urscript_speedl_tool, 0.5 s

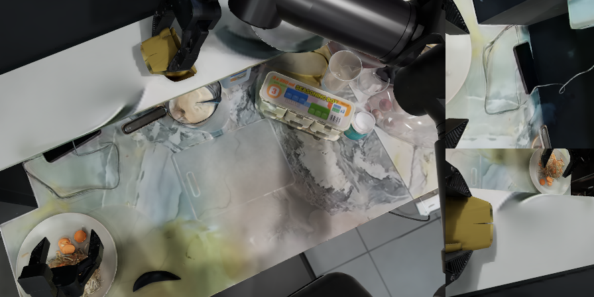R -107 642 339, -45 87 -18, -38 -1 93, 69. L -359 912 16, -15 58 80, 99 2 16, 103. Camera 1021, 0 97 23, 100 0 0

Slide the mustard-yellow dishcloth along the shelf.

speedl(in_tool([-0.048, 0.000, 0.020, 0.00, 0.56, 0.00]), a=5) # right
rq_move(97) # right
speedl(in_tool([0.000, 0.000, 0.000, 0.00, 0.00, 0.00]), a=5) # left
rq_move(0) # left
